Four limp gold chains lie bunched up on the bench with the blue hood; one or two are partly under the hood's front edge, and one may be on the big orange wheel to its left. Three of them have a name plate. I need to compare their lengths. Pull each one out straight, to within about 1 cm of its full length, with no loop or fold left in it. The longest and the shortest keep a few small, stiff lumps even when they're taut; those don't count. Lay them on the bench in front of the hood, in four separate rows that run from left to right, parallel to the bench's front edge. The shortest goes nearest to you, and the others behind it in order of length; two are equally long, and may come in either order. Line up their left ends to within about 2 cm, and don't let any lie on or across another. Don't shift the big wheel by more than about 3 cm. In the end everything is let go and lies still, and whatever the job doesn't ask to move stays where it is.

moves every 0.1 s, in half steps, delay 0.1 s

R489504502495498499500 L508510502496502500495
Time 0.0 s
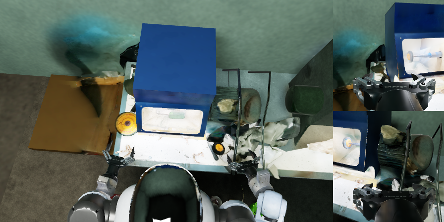C566 R588771320486559580598498519104e576732175 L459771330522523595597501477104e427720176

R480510502487494498500 L516518504494506501500
R452516509475486493485e664430521 L536536514486512504484e438528536
R433524511463482489485e799326574 L550556519478518506486e425544555
R403542500452470484474 L570568524474524508473
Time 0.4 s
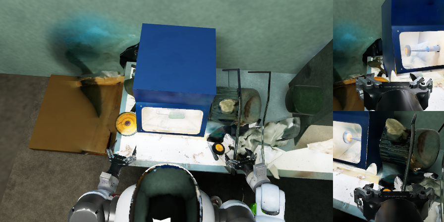C566 R584774323484568572597498523096e593724181 L463778332527532591596500472093e422724181

R393556495443466482482e790276806 L574576529472524512480
R384562495448452477475e703314847 L578578531473526513469
R384562500456442477483e614338866 L579576533473526513479
R396558504472430479476e537362820 L577580534471526514469
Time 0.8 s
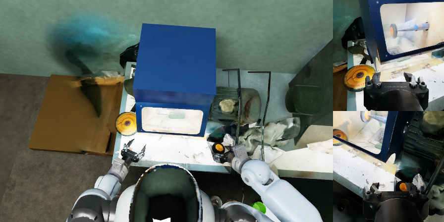C566 R564782323478586545589500545068e638690222 L477795335537553576590500456060e414739197

R412550512487426485483e481390758 L578578536474526515479
R431542512493436492479 L567570533478522515474
R442538508494446494487 L560564528480520514483
R462526510498464497489e451458607 L534558515485520518485e373460728
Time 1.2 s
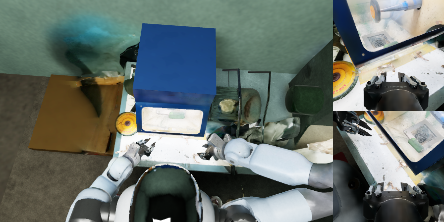C566 R544792323468592521554500584040e637669273 L494810341544570557581496442025e404752229

R475514510501478497494e458462575 L519544512491516517492e439470655
R495508503499490498500 L511518507498508508500
L505504504
R504502502
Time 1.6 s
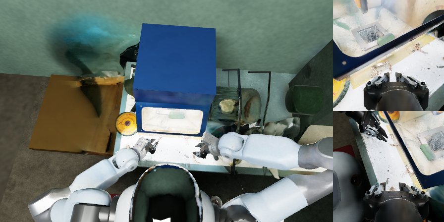C566 R541793324467593517546500589035e631664285 L496815342542575551578499437017e392748253

hold
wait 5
L505514509500502500500
L510526517500506500500
Re487482514 L513534523500506500500e497494550
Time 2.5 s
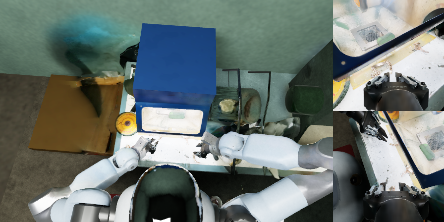C566 R541794324467593517546500589035e631664285 L496817343543575551577500436017e391747254

Re483476519 L513532523500506500500e495490556
L506528518
L503524510
L504516502
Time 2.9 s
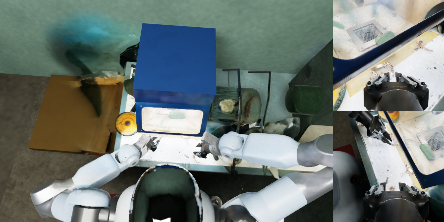C566 R541793324467593517545500589035e629661287 L498823347544575549574500433017e391747262

Re482478517 L504510500e493488527
Re484478516 L504504500499500498490e490486527
L498502501501502502490
L500500500500500500493
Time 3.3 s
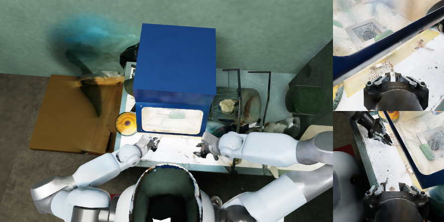C566 R541793324467593517545500589035e628660288 L499825347545575549574500433012e391745265

hold
hold
hold
L500498496498500501500
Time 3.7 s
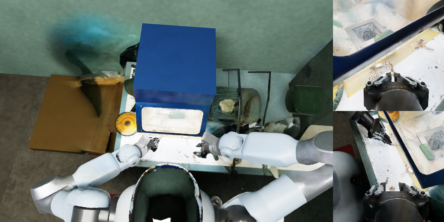C566 R541794324467593517546500589035e628659288 L499825347545575549574500433009e391745265

L500496493495500503500
L502490483492500507500
L503484477490500510500e496488533
Re488486511 L508472470485502513500e486456591
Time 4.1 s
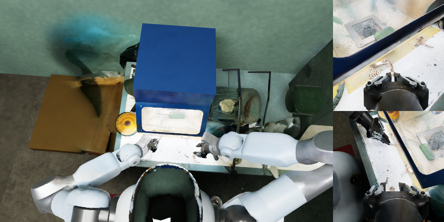C566 R541794324467593517546500589035e627659289 L498824344541579546575499434009e391744269

Re486484512 L506460471481508520500
L508438474478514526500
L510426478474516531500
R494500501502498503500 L507408492476524535500e567304715
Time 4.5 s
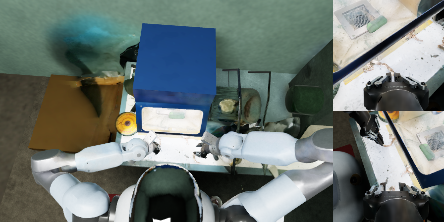C566 R541793324467593517546500589035e626658290 L499818335530591528573497432009e392728294

R487500501505496509500 L505396497478532534500e598258697
R474504499509490520500 L495382507483538535500e625200661
R461506497510486529500 L488370516488542535500e667152609
R454508497512484537500 L481362520495548531500e677146539
